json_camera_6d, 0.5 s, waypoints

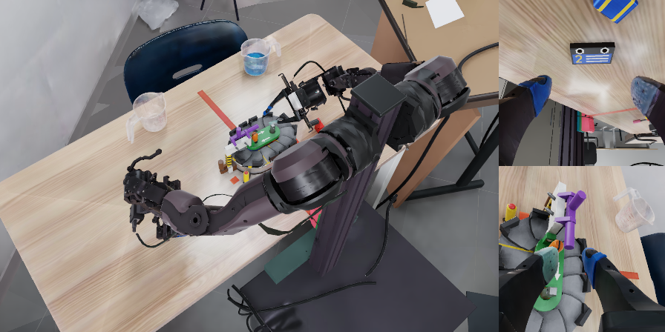R 49 -126 1210, -86 46 21, -48 -88 -4, 22. L -162 134 1154, 39 44 80, -9 -85 52, 72. Camera 1105, 0 -53 -85
{"right": {"position": [0.049, -0.126, 1.210], "rotation": [-0.162, 0.136, -0.977, -0.477, -0.878, -0.043], "gripper": 0.022}, "left": {"position": [-0.162, 0.134, 1.154], "rotation": [-0.915, 0.277, 0.295, -0.092, -0.852, 0.515], "gripper": 0.072}}

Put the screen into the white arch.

{"right": {"position": [0.049, -0.126, 1.210], "rotation": [-0.162, 0.136, -0.977, -0.477, -0.878, -0.043], "gripper": 0.022}, "left": {"position": [-0.144, 0.156, 1.195], "rotation": [-0.898, 0.319, 0.303, -0.118, -0.839, 0.531], "gripper": 0.072}}
